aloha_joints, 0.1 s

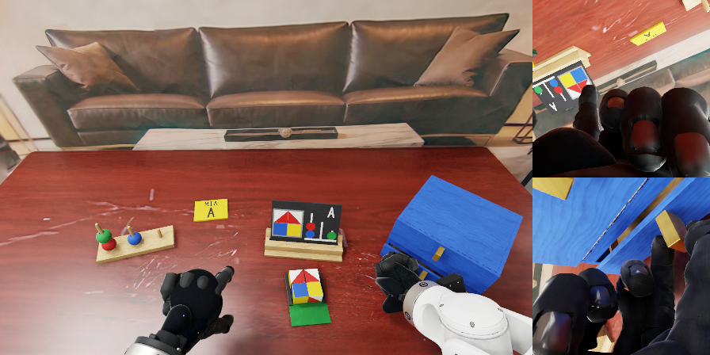R joints -64 -35 25 -91 -119 -8 16, 477 -333 27, 27 -79 -56, -87 -45 21, 10, tips -46 -145 166, -21 -159 155, -30 -151 102, -14 -149 95, -3 -130 70. L joints 110 -67 -63 -113 100 17 -2, 405 80 99, 41 -35 -84, 91 5 42, 57, tips -44 122 204, -24 184 197, -1 133 118, 2 131 100, 14 126 83. Camera 165 -9 616, 73 1 -68, 1 -100 0
[1.912, -1.166, -1.092, -1.969, 1.741, 0.304, -0.037, 0.62, -0.044, 0.122, 0.204, -0.024, 0.184, 0.197, -0.001, 0.133, 0.118, 0.002, 0.131, 0.100, 0.014, 0.126, 0.083, -1.123, -0.618, 0.430, -1.588, -2.082, -0.139, 0.284, 0.10, -0.046, -0.145, 0.166, -0.021, -0.159, 0.155, -0.030, -0.151, 0.102, -0.014, -0.149, 0.095, -0.003, -0.130, 0.070]

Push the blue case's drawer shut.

[1.912, -1.166, -1.092, -1.969, 1.741, 0.304, -0.037, 0.64, -0.044, 0.122, 0.204, -0.024, 0.183, 0.197, -0.001, 0.133, 0.118, 0.002, 0.131, 0.100, 0.014, 0.126, 0.084, -1.111, -0.623, 0.434, -1.562, -2.080, -0.141, 0.266, 0.00, -0.046, -0.145, 0.166, -0.021, -0.159, 0.155, -0.030, -0.151, 0.102, -0.014, -0.149, 0.095, -0.003, -0.130, 0.070]
